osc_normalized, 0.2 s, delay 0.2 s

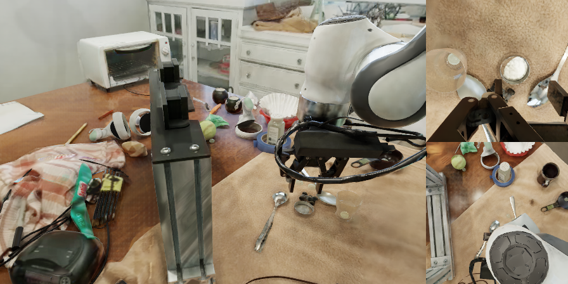R 463 34 67, 0 1 -100, 89 45 0, 56. Camera 391 552 474, 44 -74 -51, -86 -51 0

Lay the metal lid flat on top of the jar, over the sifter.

[0.003, -0.004, -0.016, 0.003, -0.001, 0.002, -0.26]
